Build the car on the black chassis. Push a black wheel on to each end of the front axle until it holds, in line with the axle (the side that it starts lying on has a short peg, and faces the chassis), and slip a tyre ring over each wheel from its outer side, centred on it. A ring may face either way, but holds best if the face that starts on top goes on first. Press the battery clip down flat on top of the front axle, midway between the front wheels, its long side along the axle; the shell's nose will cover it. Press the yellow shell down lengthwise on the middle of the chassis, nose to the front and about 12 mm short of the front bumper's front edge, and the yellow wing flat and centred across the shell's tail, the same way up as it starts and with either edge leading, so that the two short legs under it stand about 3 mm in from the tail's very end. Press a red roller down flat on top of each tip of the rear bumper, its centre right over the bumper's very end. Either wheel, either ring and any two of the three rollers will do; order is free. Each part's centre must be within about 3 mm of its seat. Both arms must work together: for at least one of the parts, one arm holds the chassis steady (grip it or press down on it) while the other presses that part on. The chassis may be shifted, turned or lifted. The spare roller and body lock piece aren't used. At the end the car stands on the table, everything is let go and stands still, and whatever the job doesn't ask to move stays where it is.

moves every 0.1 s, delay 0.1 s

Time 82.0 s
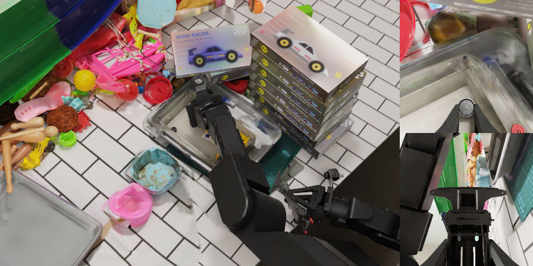C559 R551766363405501530501600500035e670763325 L494779441470566570592500539013e517721336

L509457496503504501490
L516453489503505500490
L522460482504506500490
L528477476502506500490
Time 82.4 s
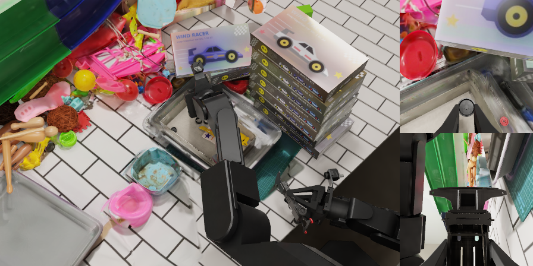C559 R551766363405501530501600500035e670763325 L494761438471564571592500538013e509722328

L532488473501506500490
L532490472501506500490
L530491471501506500490
L530494470501505500490
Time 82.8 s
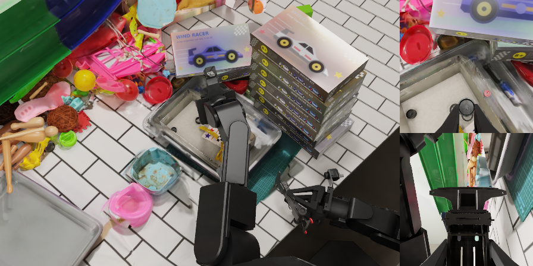C559 R551766363405501530501600500035e670763325 L503755428474564572594500533013e504727318

L530496468501505500490
L531496468501505500490
L530496468501505500490
L530495468501505499490
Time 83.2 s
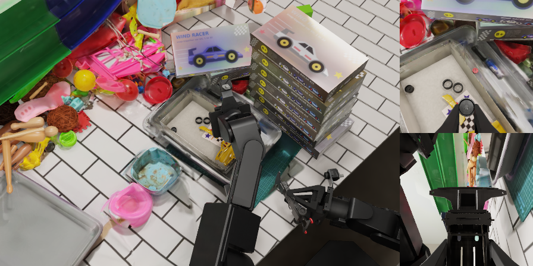C559 R551766363405501530501600500035e670763325 L512753417477564573595501530013e502731309

L530496467500505499490
L529496466500505499490
L530495467501505500490
L530495466501505500490
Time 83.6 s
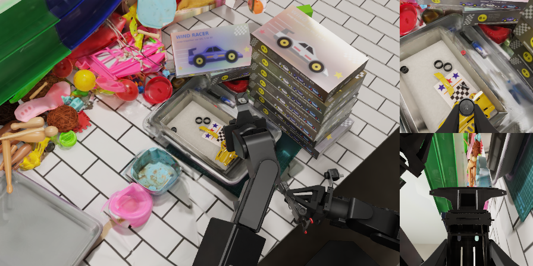C559 R551766363405501530501600500035e670763325 L521750406480564575597501526013e501734302

L531496466500505499490e504514480
L529496466500504499490e505514480
L530496467500504498490
L527494467501504499490
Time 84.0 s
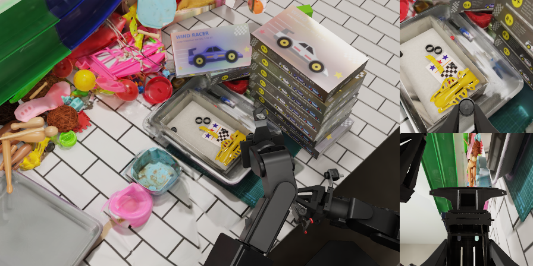C559 R551766363405501530501600500035e670763325 L530748394482564575598501522013e502738296

L528495466500505499490
L529497465499505498490
L529496466500505499490
L527499468501504499490
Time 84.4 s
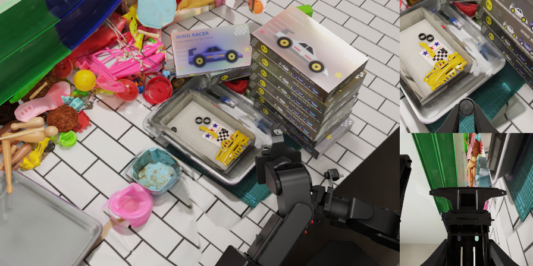C559 R551766363405501530501600500035e670763325 L539745383485563576598501518013e502740291

L525503471500504498490
L520506475499504498490
L514503482
L510507486
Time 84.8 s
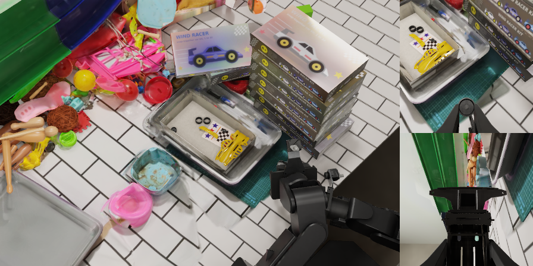C559 R551766363405501530501600500035e670763325 L546745374488563577599501514013e504742287

L509510488
L508513488
L506510489
L506509491
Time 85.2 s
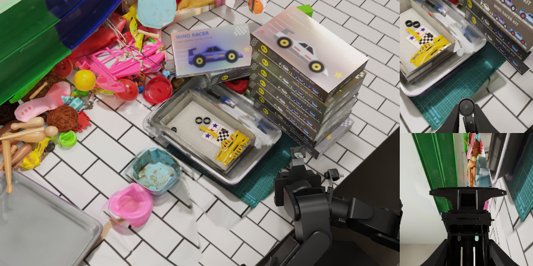C559 R551766363405501530501600500035e670763325 L548748371489563577599500514013e505744285

L504506493
L504507494
L502509495
L502512494
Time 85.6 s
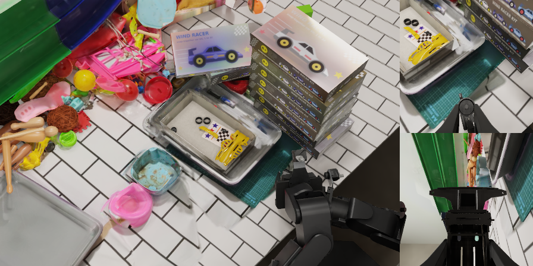C559 R551766363405501530501600500035e670763325 L549749371489562578599500514013e506745284

L502511494
L502509495497501499490
L502507495
L501505496
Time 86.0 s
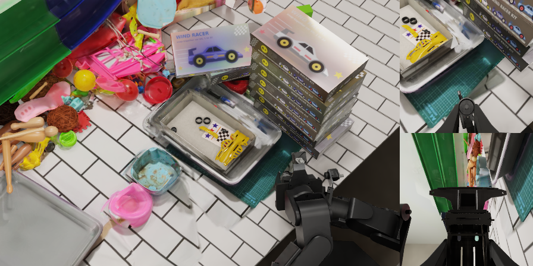C559 R551766363405501530501600500035e670763325 L549750370490562578599500513013e506745282

L501504496
L501504497
L501504497
L502504497
L502502498
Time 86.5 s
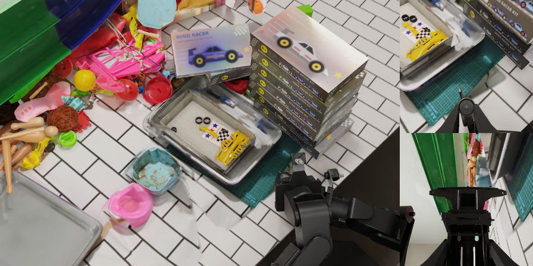C559 R551766363405501530501600500035e670763325 L549751370490563577599500513013e506745282

hold
hold
hold
L500502500
L500505500
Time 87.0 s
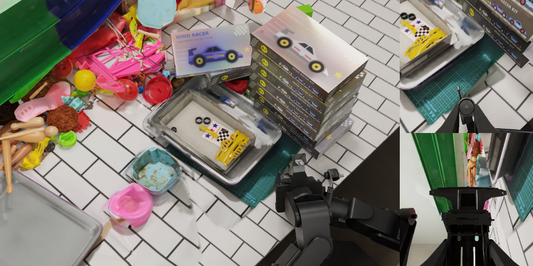C559 R551766363405501530501600500035e670763325 L550751369490563577599500513013e506746282

L500508499
L500510498
L500510499
L500510499
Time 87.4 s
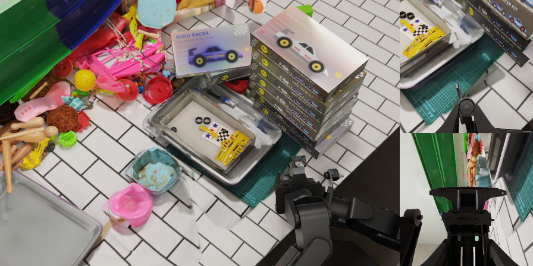C559 R551766363405501530501600500035e670763325 L550753369491563577599499513013e507746280

L499510500
L499510499
L499510499
L499510500
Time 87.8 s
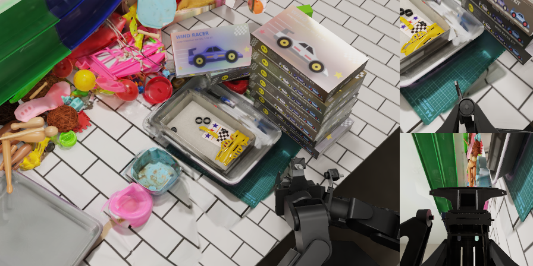C559 R551766363405501530501600500035e670763325 L550756369491563577599499513013e507747279

L499510500
L498511499
L498510499
L498507499
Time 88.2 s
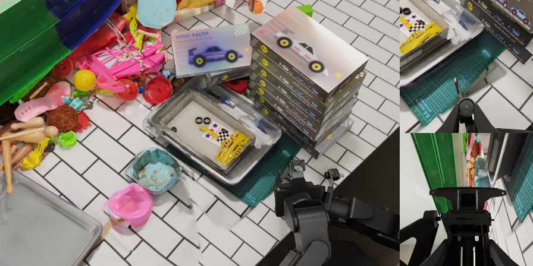C559 R551766364405501531501600500035e670762325 L550758369491562578599499512013e508747278

L498507500
L498505500
L498504500
L498504500
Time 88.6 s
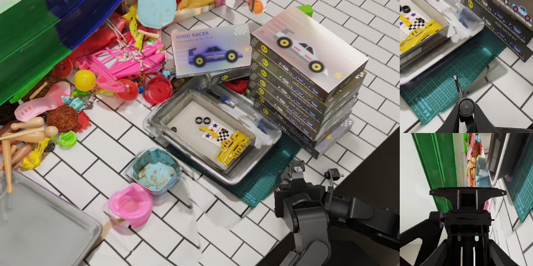C559 R551766364405501531501600500035e670762325 L550759369491563577599499512013e508747278

L498503500
L498503500
L499503500
L499502500
L499502500
R499498500
hold
L499501500500499501515
L499501500500499501515
L500501500500500500513
L504497501
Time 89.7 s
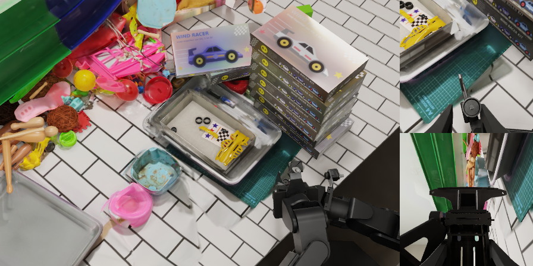C559 R551766364405501531501600500035e670762325 L549760369489564576599500514026e508747278

L503497500
L503497500
L503497500
L503497500
L503497500
L502497500
L502498500
L501498500
hold
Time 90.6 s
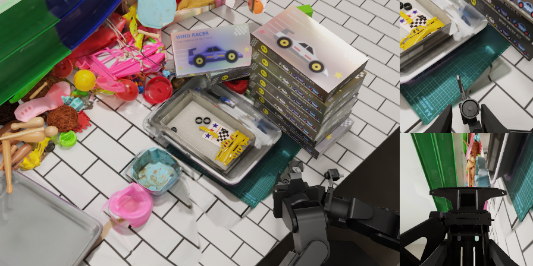C559 R551766364405501531501600500035e670762325 L550760369490563577599500513026e508747278

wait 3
L500495500
L500490500
L499478502
L497469504502499501500
L485464515503494501494
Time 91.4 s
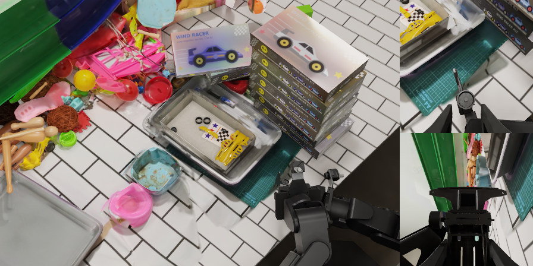C559 R551765363405501530501600500035e670762325 L550758367491567574599500513026e507747279

R501503500 L478464524503491500494
R501503500e503500506 L478470525505492501495
R500503500e502500507 L473485525503491502500
R500503498 L468499525501489501500
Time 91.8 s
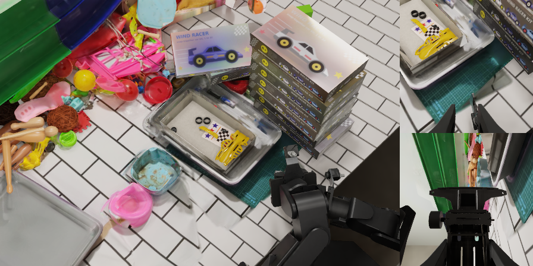C559 R551765364405500531500600500035e670762325 L545749372486567573598498521020e505744286

R500503500 L463501531501488501500
R500502500 L472498523501491501500
R500502500513500496490 L473498523501491501500
R500501500527500492490 L470499526500490500500
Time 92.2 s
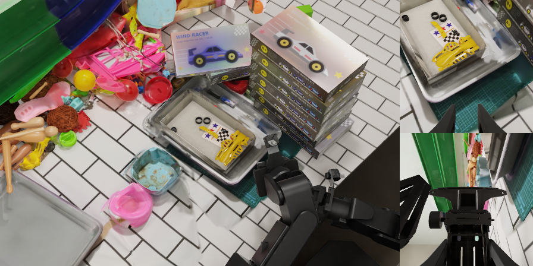C559 R551765363405501531502600503035e671762327 L535751379477568570595499532020e505743290

R499502500532499490490 L463501530500488500500
R498500502521499493490 L471497523501491501500
R497499501520499494490 L472499521500492501500
R498498501529500491490 L470500525500491500500e497491518
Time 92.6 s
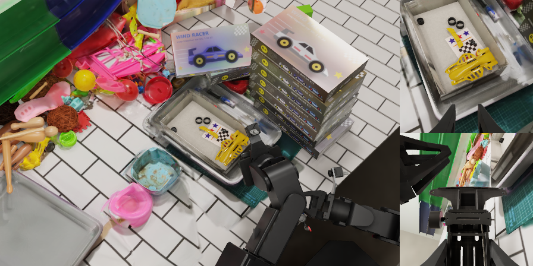C559 R552766363405501531515589543035e673762333 L525754386471571565590498543020e505741294

R498498501531499491490 L463499530501488500500
R498496501520499495490 L471496523501491501500
R498495501521499495490 L473499521500491500500
R498494501530500492490 L470501524500490500500
